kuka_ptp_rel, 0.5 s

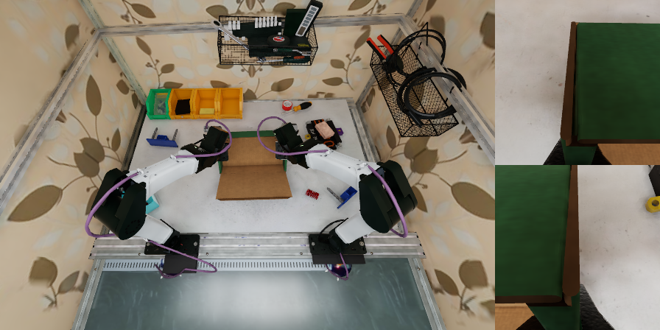R joints 34 91 59 -23 21 27, 362 -138 125, 64 -1 -77, 0 -100 1, 9. L joints -34 88 55 -21 -20 -27, 355 143 129, 65 0 -76, 1 -100 1, 8. Camera -114 -4 840, 49 3 -87, 0 -100 -4

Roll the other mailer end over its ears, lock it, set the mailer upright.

R: PTP_REL {A1 2.29, A2 -1.04, A3 1.99, A4 -15.75, A5 -6.78, A6 5.44}
R: GRIP(0.0)
L: PTP_REL {A1 -2.41, A2 -1.37, A3 1.95, A4 -15.64, A5 6.44, A6 -5.35}
L: GRIP(0.0)
